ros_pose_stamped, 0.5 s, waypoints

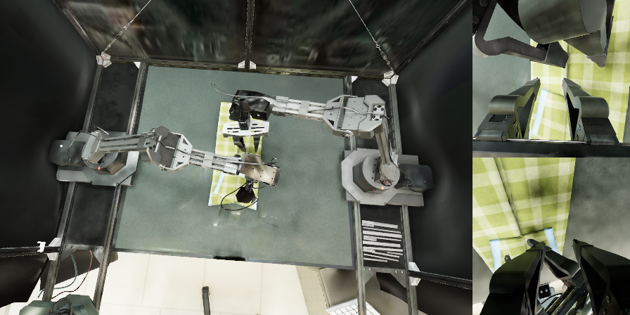R 50 -33 91, -33 -23 -91, 1 -97 25, 28. L 15 9 63, 34 50 -80, 2 -85 -52, 29. Camera -240 0 968, 28 1 -96, 7 -100 1
right_pose: {position: {x: 0.0498, y: -0.0332, z: 0.0909}, orientation: {x: 0.978, y: -0.018, z: -0.169, w: 0.123}}
right_gripper: {position: 0.0283}
left_pose: {position: {x: 0.0149, y: 0.0091, z: 0.0627}, orientation: {x: -0.947, y: 0.040, z: -0.171, w: 0.269}}
left_gripper: {position: 0.0289}

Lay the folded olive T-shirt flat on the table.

right_pose: {position: {x: 0.0528, y: -0.0330, z: 0.1007}, orientation: {x: 0.979, y: -0.019, z: -0.168, w: 0.113}}
right_gripper: {position: 0.0286}
left_pose: {position: {x: 0.0150, y: 0.0065, z: 0.0725}, orientation: {x: -0.950, y: 0.039, z: -0.169, w: 0.258}}
left_gripper: {position: 0.0292}
